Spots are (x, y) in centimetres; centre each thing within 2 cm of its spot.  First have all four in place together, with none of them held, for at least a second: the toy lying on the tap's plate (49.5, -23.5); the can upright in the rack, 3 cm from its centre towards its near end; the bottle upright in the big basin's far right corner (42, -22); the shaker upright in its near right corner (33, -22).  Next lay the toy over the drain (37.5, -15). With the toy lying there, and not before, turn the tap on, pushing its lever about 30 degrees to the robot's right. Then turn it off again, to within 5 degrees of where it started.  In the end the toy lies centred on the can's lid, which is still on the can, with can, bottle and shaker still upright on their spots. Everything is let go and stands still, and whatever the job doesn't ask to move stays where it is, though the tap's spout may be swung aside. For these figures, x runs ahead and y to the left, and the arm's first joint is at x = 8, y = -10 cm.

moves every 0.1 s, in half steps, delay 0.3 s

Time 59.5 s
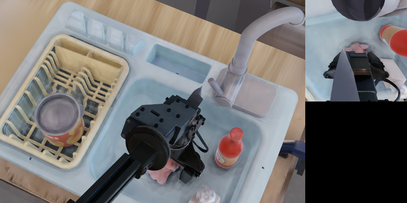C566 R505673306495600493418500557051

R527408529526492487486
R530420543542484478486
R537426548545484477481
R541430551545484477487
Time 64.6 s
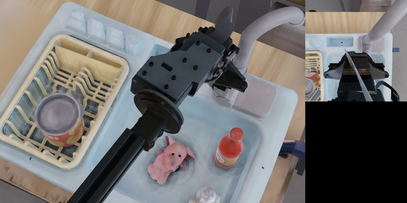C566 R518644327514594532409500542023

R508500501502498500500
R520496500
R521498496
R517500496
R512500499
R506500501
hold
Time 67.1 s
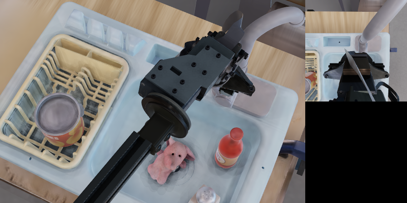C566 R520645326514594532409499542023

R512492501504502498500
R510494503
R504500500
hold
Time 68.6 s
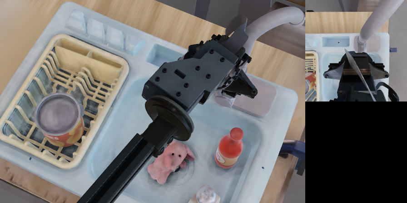C566 R521645325514594533409499542023

R470496443498502502500
R453516433479506510514
R444540436462510518514
R446558444453512523522
R449568450453512523516
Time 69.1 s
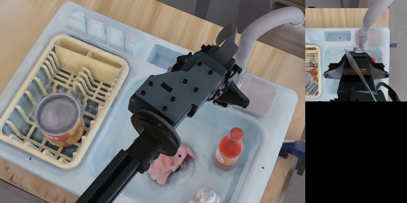C566 R516644318513595529410499543029

R463570466472506513508
R474574477487502507500
R483554486494500503500
R491538493
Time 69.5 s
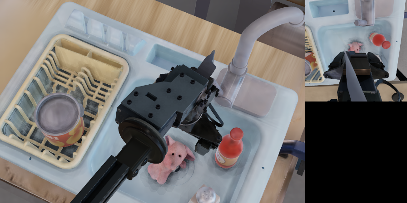C566 R508656308501600502414499551051

R494522495
R494510495
R494504495
R494506495
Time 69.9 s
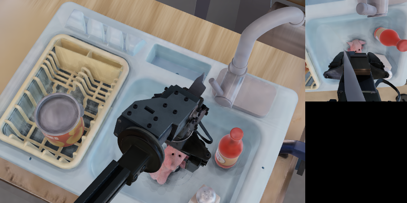C566 R506664307500600501414499551051

R494506497
R496504498
R496502498
R496502498
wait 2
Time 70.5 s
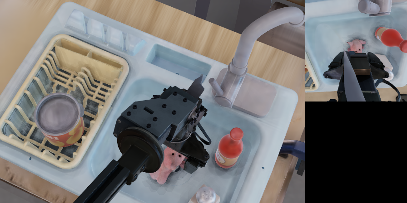C566 R506665307500600500414500551051

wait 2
R500520500
R500542498
R498544498
R498536498
R500526500
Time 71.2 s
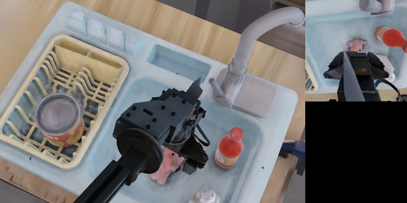C566 R506670307499600500414500551051

R500522500
R500514500500500500460
R500504500500500500460
R500500500502500500464
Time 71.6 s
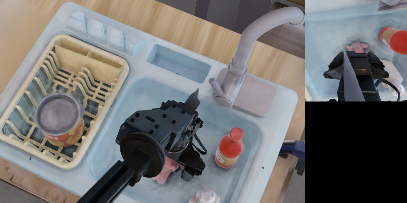C566 R506675307499600500414500551051

R500500500502500500464
R502500502500500500464
R504490504502500498490
R505478509506500497490
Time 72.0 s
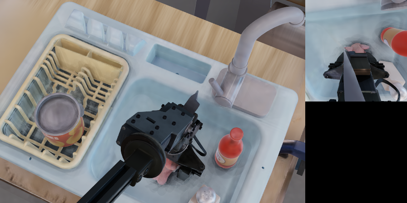C566 R506675307499600499414500551038

R505456509
R504438504
R505428507
R505426507
R503442506
R503456506
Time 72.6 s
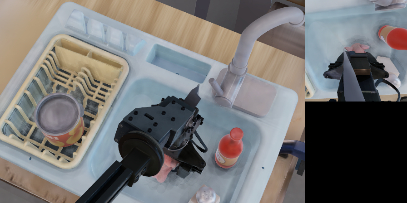C566 R505667306499600499414500551038

R504474504
R502486504
R502492504
R502490502
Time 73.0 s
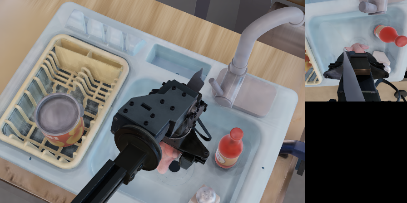C566 R506660307499600500414500551037

R502492502
R502492502
R502492502
R502496502
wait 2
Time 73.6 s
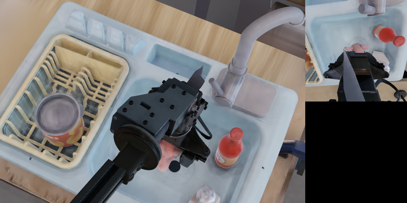C566 R506659307500600500414500551037

hold
R477482510
R456462519
R418460532500490498490
R389470539500482498490
R375486539498476500490
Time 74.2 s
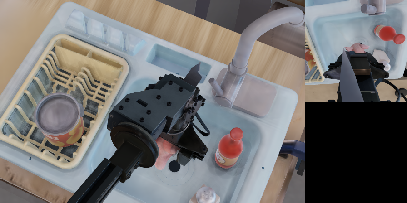C566 R502655308499600500414500552037

R373498537498474500490
R388506528496474500490
R405510524496476500490
R442530512496486500490
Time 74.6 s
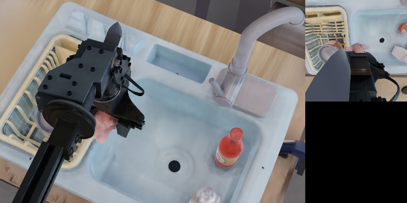C566 R479651316499600500409499542037

R470548501496494500490
R488540499
R496536496
R500522498
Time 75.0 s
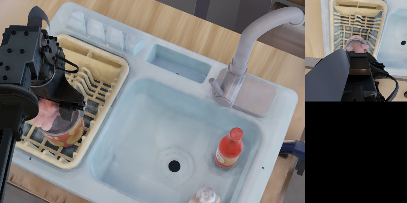C566 R465654319499600501405499531037

R500512498
R500508498
R500508498
R500508500
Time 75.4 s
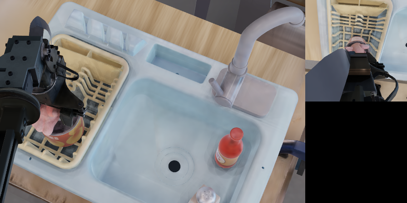C566 R465657319499600499405499531037

R500510498
R500506498
hold
hold
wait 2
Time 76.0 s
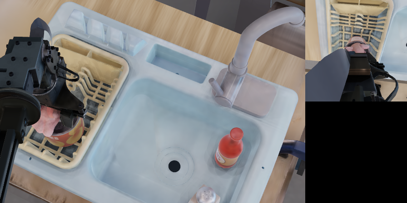C566 R465658319499600499405500531037

R498500500500500500516
R500500500498500500516
R500500500498500500513
hold
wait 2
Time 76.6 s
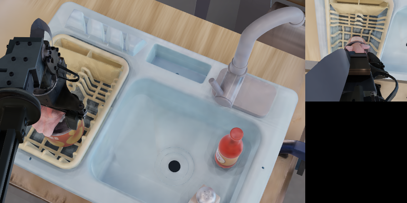C566 R465658319499600498405500532051

hold
R500488504504500500500
R499478508506500501500
R499458506
R500440502
R500430504
R500428502
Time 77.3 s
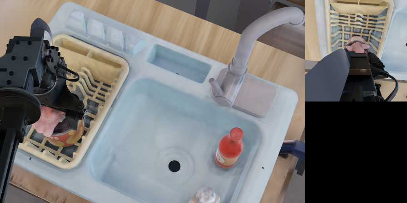C566 R465655319499600497405500531051

R500444502
R500462502
R500478502
R500488500
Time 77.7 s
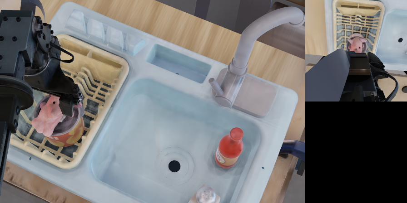C566 R465644319499600498405500531051

R500492498
R500492500
R500494500
R500492500
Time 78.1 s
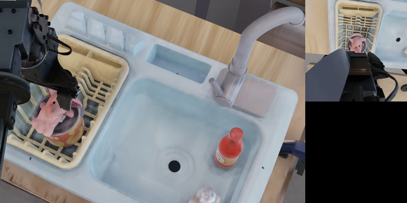C566 R465642319499600498405500531051

R500494500
hold
hold
hold
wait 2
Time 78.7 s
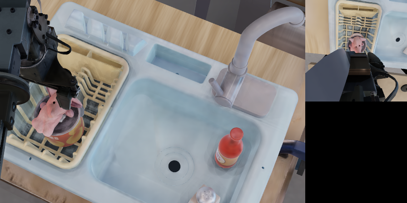C566 R465642319499600499405500531051

hold
hold
hold
hold
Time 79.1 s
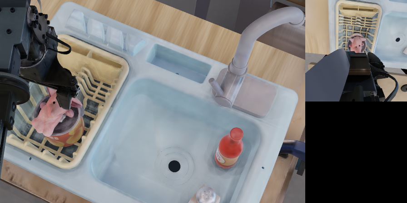C566 R465641319499600499405500531051

hold
hold
hold
hold
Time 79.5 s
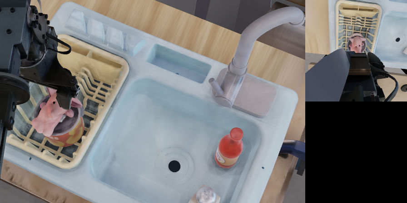C566 R465641319499600499405500531051

hold
hold
hold
hold
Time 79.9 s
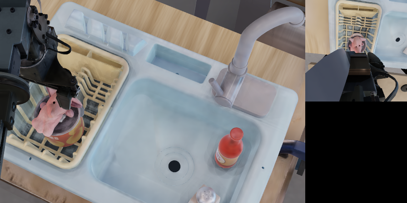C566 R465641319499600499405500531051

done
